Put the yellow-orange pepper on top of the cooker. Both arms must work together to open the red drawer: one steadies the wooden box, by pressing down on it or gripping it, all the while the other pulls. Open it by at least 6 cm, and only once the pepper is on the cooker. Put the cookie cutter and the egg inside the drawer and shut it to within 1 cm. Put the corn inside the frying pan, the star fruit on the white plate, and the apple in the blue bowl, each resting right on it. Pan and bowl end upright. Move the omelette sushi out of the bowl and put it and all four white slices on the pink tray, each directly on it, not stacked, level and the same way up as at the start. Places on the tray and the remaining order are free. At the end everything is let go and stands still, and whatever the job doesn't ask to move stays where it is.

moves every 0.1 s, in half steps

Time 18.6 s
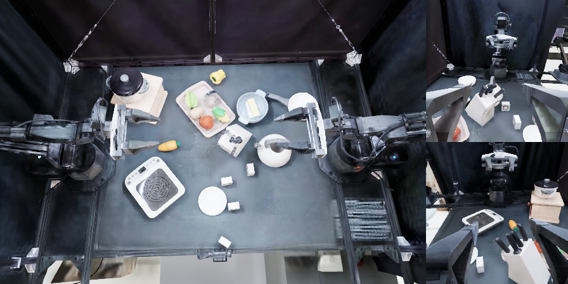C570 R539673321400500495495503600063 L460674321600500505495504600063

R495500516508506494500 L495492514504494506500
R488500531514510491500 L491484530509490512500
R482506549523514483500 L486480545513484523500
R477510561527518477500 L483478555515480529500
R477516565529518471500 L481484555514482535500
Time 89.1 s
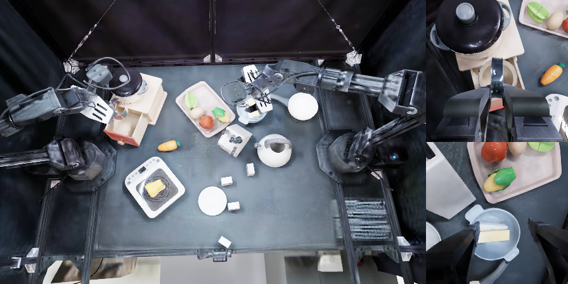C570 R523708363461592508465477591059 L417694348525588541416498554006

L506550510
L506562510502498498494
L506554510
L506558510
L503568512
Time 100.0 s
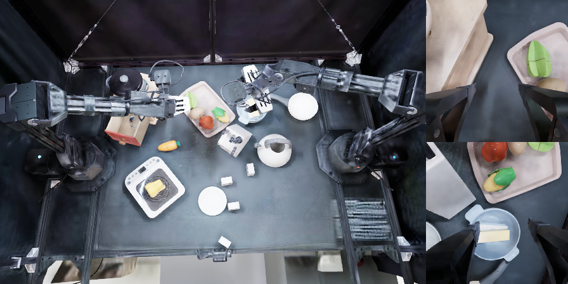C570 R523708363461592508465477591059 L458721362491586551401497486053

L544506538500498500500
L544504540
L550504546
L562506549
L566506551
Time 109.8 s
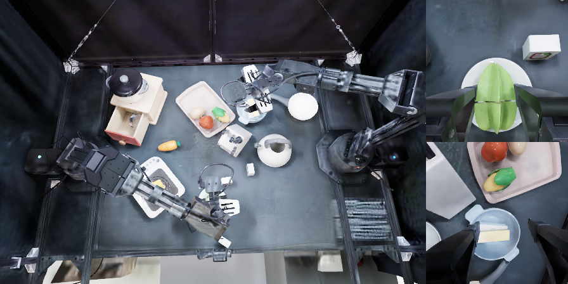C570 R523708363461592508465477591059 L497739283492585552401498487037

L494506506
L494506506
L494506506
L494506506
L494506506
L494506506
L496504506
L496504506
L496504504
L496506504
L496506504
L496506504
L496504504
L496504504
L498502502
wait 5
L500502502500500500518
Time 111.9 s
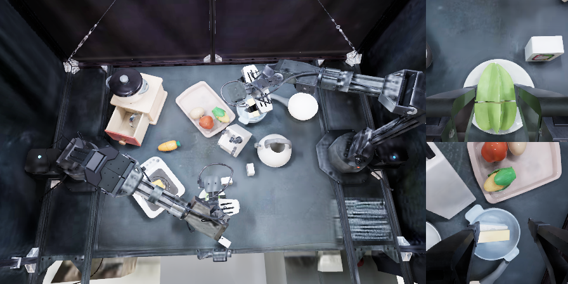C570 R523708363461592508465477591059 L496739284491585552401498487037

L500502500500500500518
L500502500500500500516
hold
hold
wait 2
R490504504494510500500 L501478488
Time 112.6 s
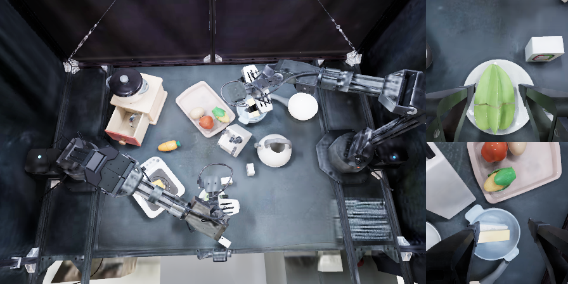C570 R523708363461592508465478591059 L496739284490585553401497486053

R478510507490520500500 L501454476
R470518509484530497500 L506428468
R470524509482536497500 L508414458
R480518505488524497500 L510434468
R478516503488524499500 L507444478496502496500
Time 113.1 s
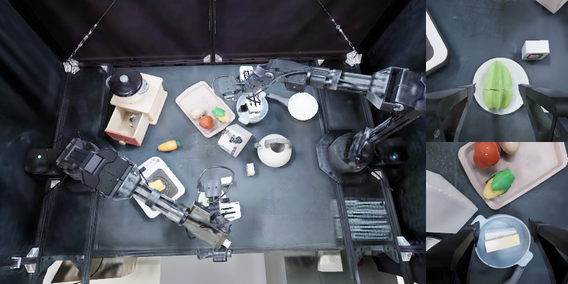C570 R519712364463593506484487598059 L496729280489584554401497485053

R474518505484532497500 L507448486496502496500
R470524505480538497500 L506456490
R470526505480540495500 L506466490496502496500
R470526505482540495500 L506472490494502496500
R470526505484540495500 L506474490494502496500
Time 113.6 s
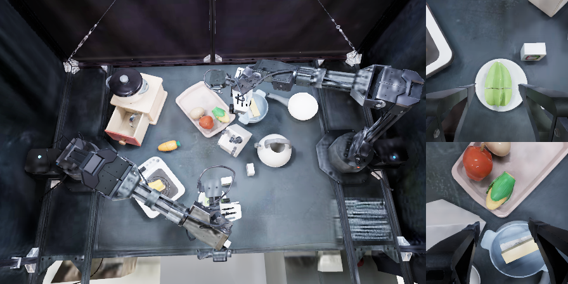C570 R514718364468595503516503599059 L496725279488584554401496485053

R472526505484540495494 L506476492496502496500
R476524505486536495494 L506476492496502494500
R482516503490524498500 L508476492496502494500
R486514501492520498500 L506478492496502496500
R490514502494518498500 L506478492496502496500
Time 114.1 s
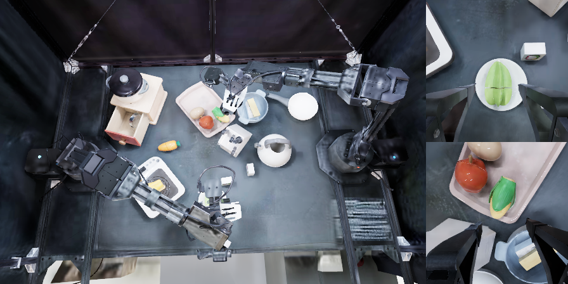C570 R511722364471596501537511592053 L496725279489584554401496485053

R490514500494518498500 L506478494496502496500
R490512502494516498500 L508480492496502494500
R492512502494516498500 L508480492496502494500
R496512500494516498500 L506480492496502496500
R496508500496512498500 L506478494496502496500
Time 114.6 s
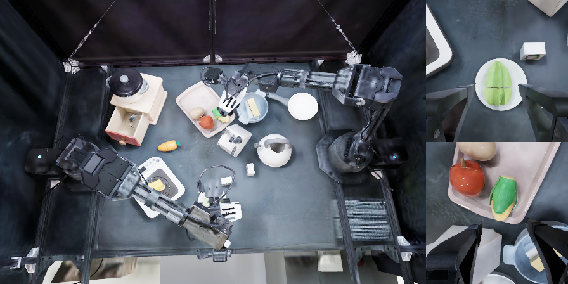C570 R511726363473596499550515585053 L496725279489584554401496485053

R496504502 L506478494496502496500
R496502502 L506480492496502496500
R494498502 L506480492496502496500
R494496502 L506480492496502496500
R494496502 L506480492496502496500
R494496504 L506480492496502496500
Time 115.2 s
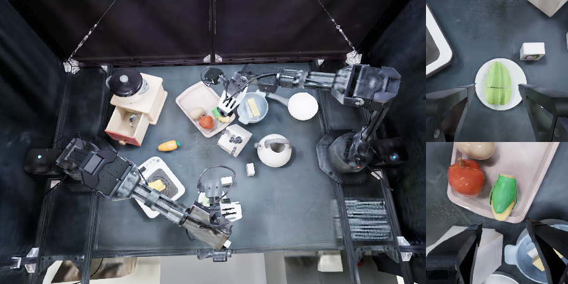C570 R511726363474597499552515584053 L497725279489584553401496485053

R494496504 L506482494496502496500
R494496504 L502486496
R496498504 L500492498
R496498504 L500496498
R496498502
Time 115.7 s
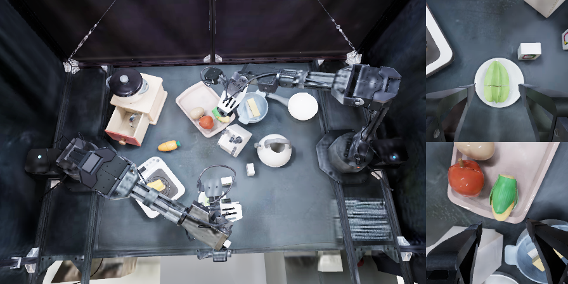C570 R510726363474597499552515584053 L497723278491585552401498486053

R496498502
R496498502
R496498502
R496498502
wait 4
R498530504
R496560506500498498500
